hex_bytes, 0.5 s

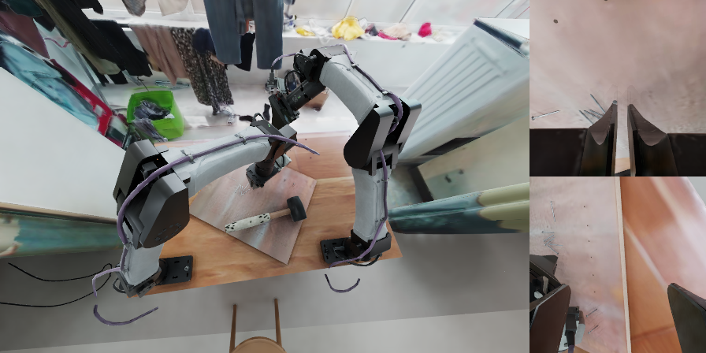R 66 440 378, -69 71 -14, 41 55 73, 87. L -11 525 185, -3 100 -2, 65 0 -76, 9. Camera 565, 5 92 39, 100 -5 0

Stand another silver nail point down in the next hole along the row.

8008008008008008000007F17F58537F67ED7FEE84
